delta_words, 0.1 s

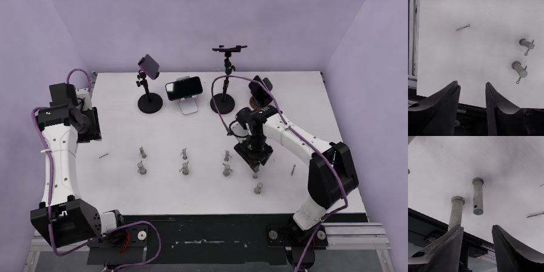R 192 863 407, 1 100 0, 75 0 66, 34. L -360 738 447, -11 87 49, 98 0 21, 30. Camera 960, 0 85 52, 100 0 0

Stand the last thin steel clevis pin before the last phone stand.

R left 1 down 21 away 2 tipaway 0 open 1 L right 0 tipaway 0
